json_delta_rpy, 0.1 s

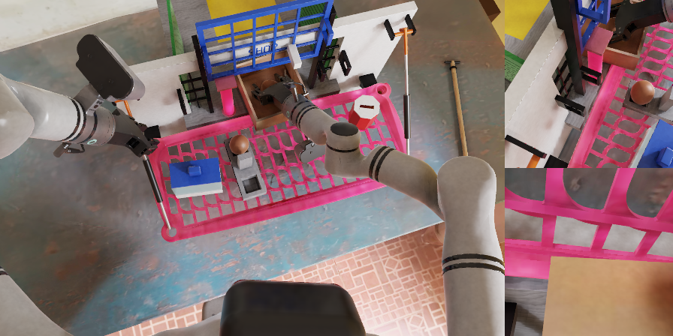R 578 7 159, 70 40 -60, -49 87 1, 55. L 365 225 347, 27 -23 -94, -74 -67 -5, 32. Camera 117 27 992, 29 1 -96, 3 -100 0

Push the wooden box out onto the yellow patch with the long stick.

{"right": {"position": {"x": -11.4, "y": -7.4, "z": 12.4}}}
